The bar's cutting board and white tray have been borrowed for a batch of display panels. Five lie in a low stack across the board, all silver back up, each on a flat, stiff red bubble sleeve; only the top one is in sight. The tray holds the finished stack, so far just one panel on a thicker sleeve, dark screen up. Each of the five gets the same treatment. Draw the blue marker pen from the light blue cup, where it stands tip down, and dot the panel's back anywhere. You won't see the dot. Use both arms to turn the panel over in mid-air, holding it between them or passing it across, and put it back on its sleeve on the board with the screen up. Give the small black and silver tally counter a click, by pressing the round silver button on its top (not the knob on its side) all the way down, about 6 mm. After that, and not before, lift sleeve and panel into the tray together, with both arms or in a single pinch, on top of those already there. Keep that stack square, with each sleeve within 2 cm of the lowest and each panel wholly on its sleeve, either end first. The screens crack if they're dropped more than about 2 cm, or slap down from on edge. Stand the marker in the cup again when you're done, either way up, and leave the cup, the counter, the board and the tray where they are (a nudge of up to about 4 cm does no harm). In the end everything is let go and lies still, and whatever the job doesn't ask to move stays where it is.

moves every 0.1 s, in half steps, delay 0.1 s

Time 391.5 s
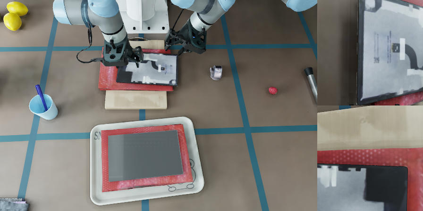C565 R482690382515599499401515506081 L527689402457590503410457505060

L502496460501502522500
L506496456501500526500
L504494454501500530500
L504492452503500532500
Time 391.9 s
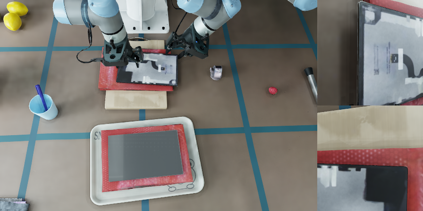C565 R482690382515599499401515506081 L527689397449586503414449505060

L504490452503500534500
L504492456503500532500
L506492456501500530500
L506492456501500530500
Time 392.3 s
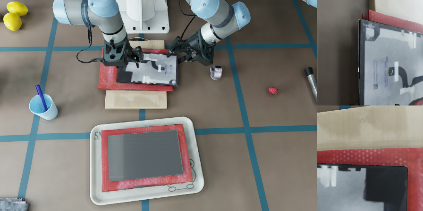C565 R482690382515599499401515506081 L527688392437578504422437505060

L506492456501500530500
L506494454503500530500
L506494454503500530500
L506494454503500530500
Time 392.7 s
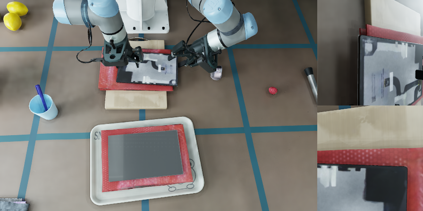C565 R482690382515599499401515506081 L527687386428569504431428505060

L502494458503500530500
L497496462501500528500
L491500472501500520500
L485502481502500512500
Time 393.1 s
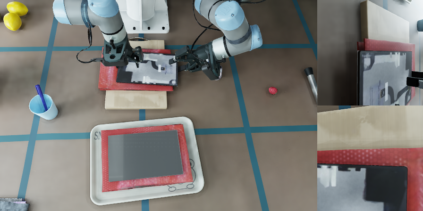C565 R482690382515599499401515506081 L526686382420560505441420504060

L480506489500500506500
L476508495
R502498500500500496500 L480498497
R504496500500500490500 L486488499
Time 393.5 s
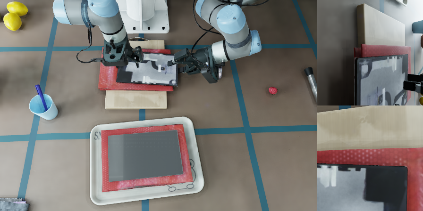C565 R482690382515599499401515506081 L524687380418557505443418504060

R496488500500500492500 L494474500501500518500
R488480500500500492500 L500464500503500534500
R488482500 L500466500503500534500
R482478499500500496480 L504460498502500544500
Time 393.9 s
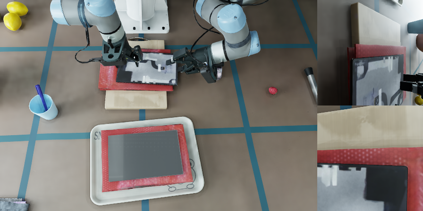C565 R481689382519598499402519506081 L523684381414551505449414503060

R476478499500500498480 L508456498502500550500
R470480501498500496480 L508456498502500544500
R464480501498500494490 L508456498503500538500
R460484500498500492491 L506460498503500524500
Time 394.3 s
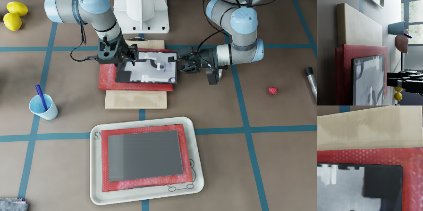C565 R478686382520598499402520506060 L523679380406534506466406502060

R458484500498500490500 L504462498501500514500
R458486500500500488500 L504472498500500508460
R456486500500500488500 L504476498500500504460
R456486500500500488500 L506484498500500502460
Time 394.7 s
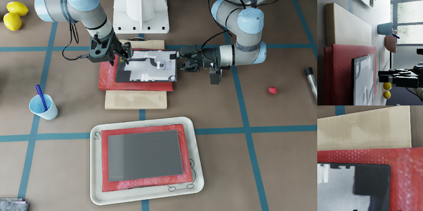C565 R473685383525597499403525506060 L523675381404528506472404502060

R456486500498500488500 L506490498
R458486500498500488500 L506492498500500500460
R458484500498500488500 L508494498500500500469
R460482500498502488500 L508494498500500500480
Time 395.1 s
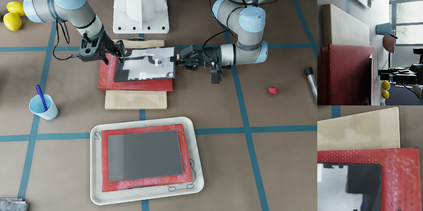C565 R468683383530595498405530506060 L524674380404527506473404502021

R462478501498502488500 L508494498500500500480
R472482501500502492500 L506494498500500500493
R476478501500500490500 L504492498500500500495
R480478499500500488500 L504490498500500500495
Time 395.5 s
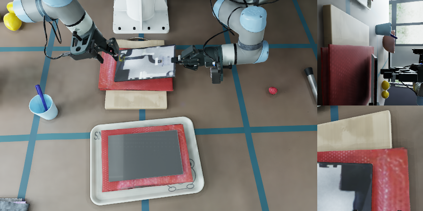C565 R464681383534594498406534506060 L525674380404527506473404502006

R484478499498500488500 L504490500500500500495
R486476499498500488500 L504490500
R488476500498500488500 L502490500
R490476500498500488500 L502490498
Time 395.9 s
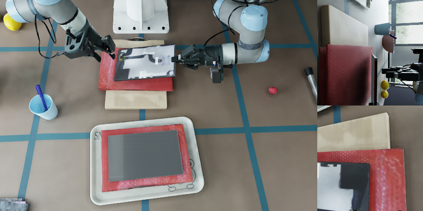C565 R462678383539592498408539506060 L525673380404527506473404502006

R492478498498500490500 L502490498
R494480498500500490500 L502492498
R496480498500500492500 L502494498
R496482498500500492500 L504496498
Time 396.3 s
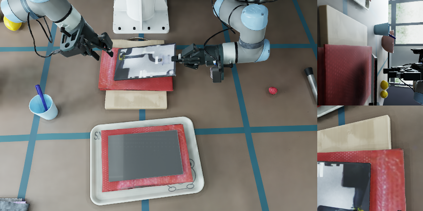C565 R461675383543590498410543505060 L525672380404527506473404502006

R496484500500502494500 L504498498
R496486500
R496486500500502496500
R496488498498500496500
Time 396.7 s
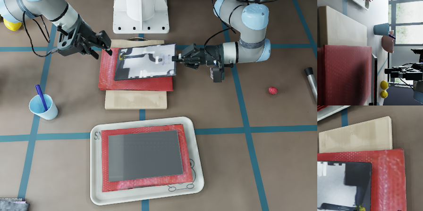C565 R461674383545589498411545506060 L525671380404527506473404502006

R498490498
R498490498498500496500
R498492498
R498492498500500496500
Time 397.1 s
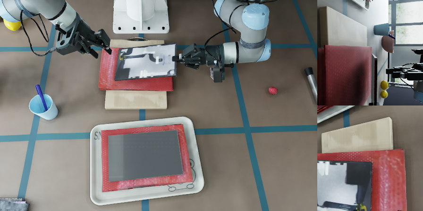C565 R461672384547588497412547505060 L525671380404528506472404502006

R498492498
R498492498500500496500
R498492498
R498492498
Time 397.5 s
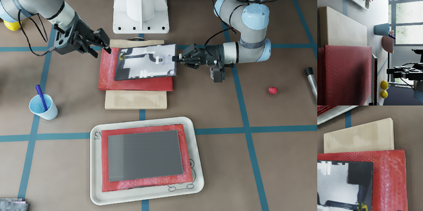C565 R460671383548588497412548505060 L525671380404528506473404502006

R496492498500500496500
R496492498
R496492498
R498494498
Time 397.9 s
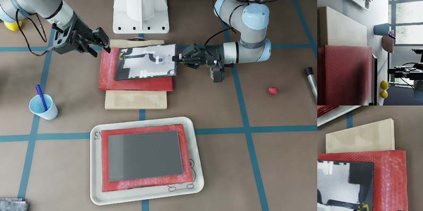C565 R460670383549587497413549505060 L525671380404527506473404502006

R498496498
R500496498
hold
hold
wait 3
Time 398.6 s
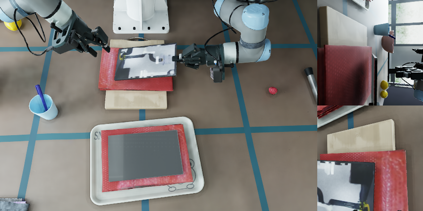C565 R460670383550587497413550505060 L525671380404527506473404502006

R500490500498502492500 L498490500500500506495
R500478500499500486500 L498480500500500510495
R500466500499500480500 L496470500499498514495
R500460500499500476500 L498464502501498518495
R498456502499500476500 L498460502501500520495
R498456500499500474500 L496458502501500520495
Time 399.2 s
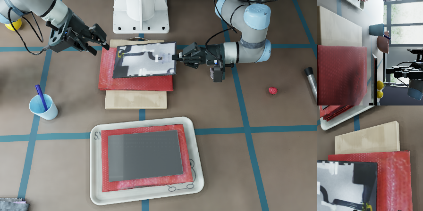C565 R460665383557582497418557505060 L524668380402521506479402501006

R498454500499500474500 L498456502501500520495
R498454500499500474500 L498456502501500520495
R498454500499500474500 L498456502501500522495
R498454502497500474500 L496456502501500522495
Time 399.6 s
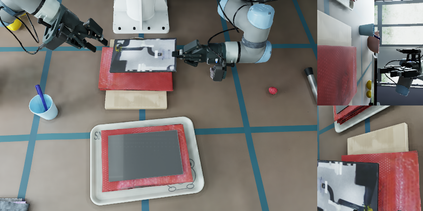C565 R460659383566575496425566505060 L524663380401513506487401501006

R498454502497500474500 L496456500501500522495
R498454502497500474500 L498458500501500520495
R498454500499500474500 L498460500501500520495
R498454500499500474500 L500460500501500520495
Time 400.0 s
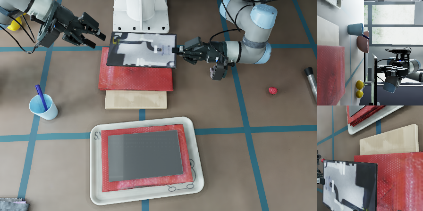C565 R460654383573568496432574504060 L523658380400504506496400501006

R496454500499500474500 L498460500501500520495
R496454500499500474500 L500460500501500520495
R496454500499500474500 L498458500501500520495
R496454500499500474500 L500458500501500520495
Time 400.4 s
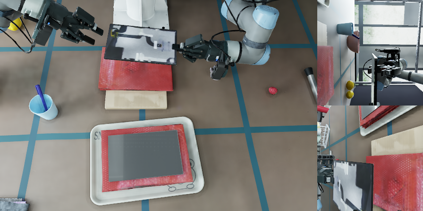C565 R460648383580559495441581504060 L523653380400495506505400500006

R498454500499500474500 L498458500501500520495
R498454500499500474500 L500460500501500520495
R498454500497500474500 L498460502501500522495
R496454500497500474500 L500460502501500522495
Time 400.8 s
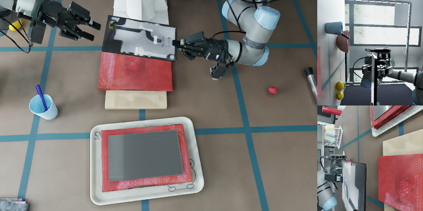C565 R460642383586550495450587503060 L522648380401487506513401500006

R496454500497500474500 L498460502503500522495
R496454500499500474500 L500458500503500520495
R496454500499500474500 L500468500501500516495
R498452500499500474500 L500478500502500510495
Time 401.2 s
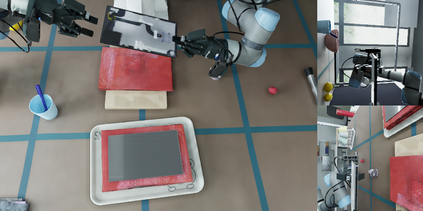C565 R460636383591540495460592503060 L522643380403478506522402499006

R502452500499500472500 L502488500
R506452500497500470500 L502496500
R506464500499500476500
R514474499499500482500
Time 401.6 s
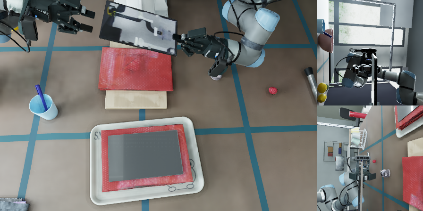C565 R460630383595529494471596502060 L522641380403476506524403499006

R520484501500500488500
R522490501500500492500
R524498501
R526502501
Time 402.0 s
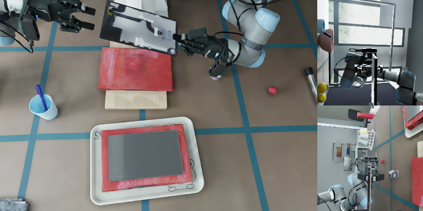C565 R462628383597525494476597502060 L522641380403475506524403498005

R526506501
R522506501
R520508501
R520508501
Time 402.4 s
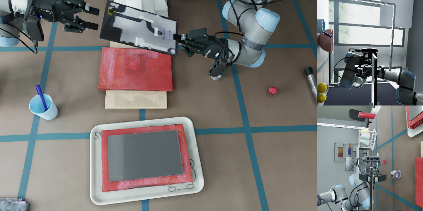C565 R465628382597524494476597502060 L522641380403475506524403498005

R520508501
R518508501
R518508501
R514506503
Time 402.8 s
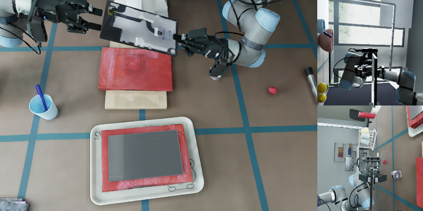C565 R467629382597524494476597502060 L522641380403476506524403498005

R512506502
R512506502
R510506502
R510506500
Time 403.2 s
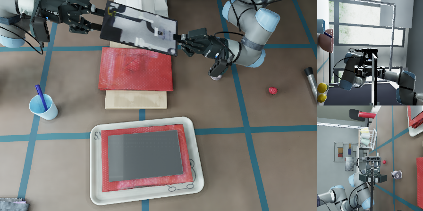C565 R469629382597524494476597502060 L522641380403476506524403498005

R510506500
R510506500
R508506502
R506504502500500500460
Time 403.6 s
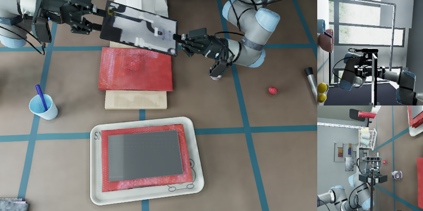C565 R470629382597524494476597502060 L522642380403476506524403498005

R504502502500500500460
R502498502500500500460
R502496502
R502496502500500500460
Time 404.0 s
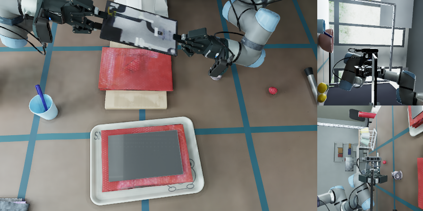C565 R470629382597524494476597502032 L522642380403476506524403498005

R502494502500500500468
R500494502500500500480
R500494502500500500480
R500494502500500500489
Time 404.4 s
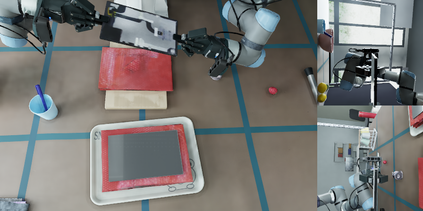C565 R471629382597524494476597502007 L522642380403476506524403498006

R498494502500500500493
R498496502500500500493
R498498500500500500493
hold
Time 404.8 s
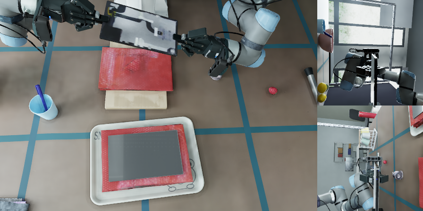C565 R471628382597524494476597502007 L522641380403476506524403498006

hold
R498500500460490502493 L500500500462490503495
R498500500422480505493 L500500500422480505495
R498500500386470508493 L500500500386470508495
R498500500362466509493 L500500500362466509495
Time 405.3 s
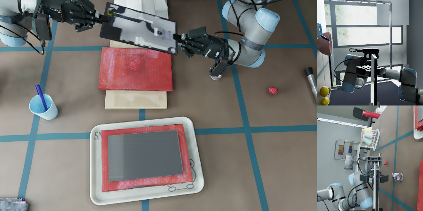C565 R471628382597524494475595482007 L522641380403475506525405518006

R500500500350462508493 L500500500350462508495
R500500500344460510493 L502500500344460508495
R500500500342460510493 L502502500342460510495
R500502498340460510493 L502502500342460510495
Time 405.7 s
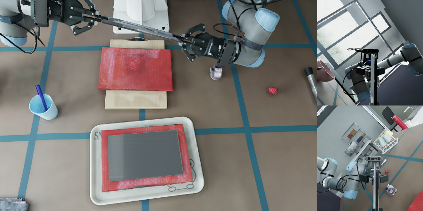C565 R471628383597524495480564426007 L522641380403475506521436574006

R500502498340460510493 L502502500340460510495
R500502498340460510493 L500504500340460510495
R500500498340460510493 L500504500340460510495
R500500498340460510493 L500502500340460508495
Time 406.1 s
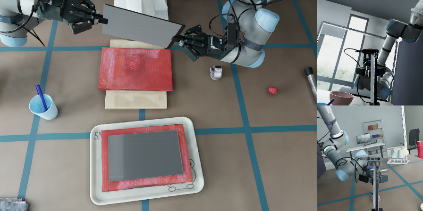C565 R471628383597524495494503400007 L522641381403475506507498600006

R500500498340460510493 L500502500340460508495
R500500498340460508493 L502502500340460508495
R500500498340460508493 L502502500340460508495
R500500498338460508493 L502502500340460510495
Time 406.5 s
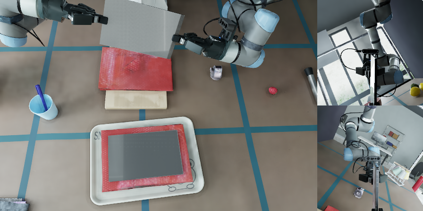C565 R470628383597525495511440421007 L522641381403476506490561579006

R500500498338460508493 L502502500340460510495
R500500498338460510493 L502502500340460510495
R500500498378470507493 L502504500378470507495
R500500498416480505493 L502504498416478505495
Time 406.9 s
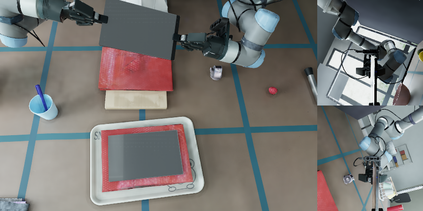C565 R470628383597524494522405477007 L522641381403476506478595522006

R500500498452488502493 L502504498452488502495
R500498500476494501493 L502504498476494501495
R500498500490498502493 L500504498490496500495
L502504498
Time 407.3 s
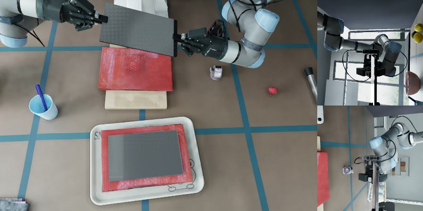C565 R470628383597525494524403498007 L522641381403476506476597502006

L502504498
L502504498
hold
hold
